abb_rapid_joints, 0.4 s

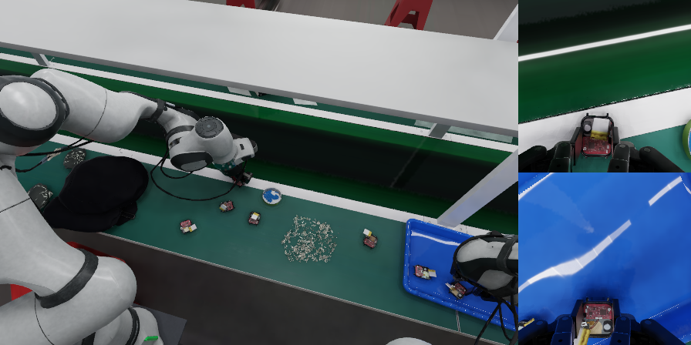R joints -61 14 24 -149 -16 160 11, 360 -548 24, 0 0 -100, -56 -83 0, 35. L joints -134 -43 129 -128 74 154 -50, 551 179 16, 23 -11 -97, -22 -97 6, 35. Camera 13 -42 869, 56 15 -81, 26 -97 0
T_ROB_R: MoveAbsJ [-61.3,14.0,24.1,-148.6,-16.0,159.9,11.4], vmax, fine, tool0;
T_ROB_R: g_MoveTo 35.4;
T_ROB_L: MoveAbsJ [-133.9,-43.0,128.8,-128.5,73.9,154.5,-49.9], vmax, fine, tool0;
T_ROB_L: g_MoveTo 35.5;

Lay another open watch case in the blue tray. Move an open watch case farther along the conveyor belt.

T_ROB_R: g_MoveTo 55.5;
T_ROB_L: MoveAbsJ [-134.6,-42.8,129.5,-127.9,74.1,154.7,-50.1], vmax, fine, tool0;
T_ROB_L: g_MoveTo 65.4;
